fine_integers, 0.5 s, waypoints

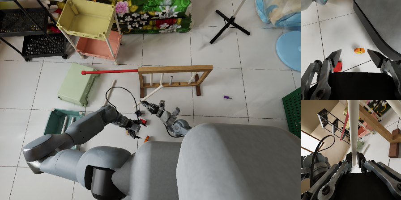R 351 185 196, 51 86 -4, 49 -33 -80, 15. L 161 160 114, -24 -67 -70, -94 33 1, 78. Camera 75 114 1201, 28 1 -96, 6 -100 0
35079,18466,19646,-16901,-817,-8942,1503,16147,16015,11424,14042,-19842,5788,7839

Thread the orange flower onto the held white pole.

33905,18785,19935,-17027,-594,-8831,0,13928,15941,9547,13584,-20458,5416,7837
